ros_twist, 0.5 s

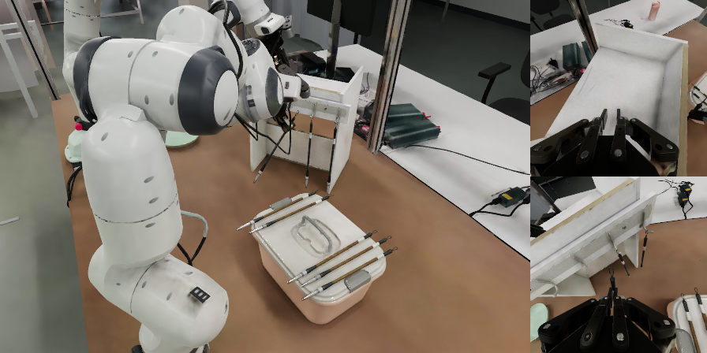R 496 -95 293, 47 24 -85, 13 -97 -20, 6. L 621 98 355, 40 -26 -88, -55 -84 0, 23. Camera -12 -938 878, 36 70 -62, 89 -46 -1

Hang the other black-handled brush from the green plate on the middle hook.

right_twist: {linear: {x: 0.007, y: 0.043, z: -0.025}, angular: {x: -0.08, y: -0.39, z: 0.54}}
right_gripper: {position: 0.000}
left_twist: {linear: {x: 0.000, y: 0.000, z: -0.031}, angular: {x: 0.00, y: 0.00, z: 0.00}}
left_gripper: {position: 0.023}
